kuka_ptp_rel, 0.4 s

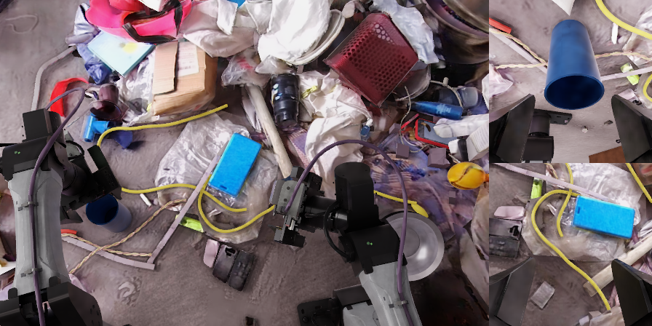R joints 2 51 41 -36 -47 -49, 229 -117 168, 45 75 -49, 89 -42 16, 86. L joints 5 101 91 -77 2 -15, 300 243 140, 4 -4 -100, 35 -94 5, 86. Camera 60 -18 1040, 29 -5 -96, -18 -98 0

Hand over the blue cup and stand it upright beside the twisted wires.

R: GRIP(86.9)
L: PTP_REL {A1 -2.14, A2 -10.41, A3 -3.94, A4 1.86, A5 -2.63, A6 2.19}
L: GRIP(86.7)
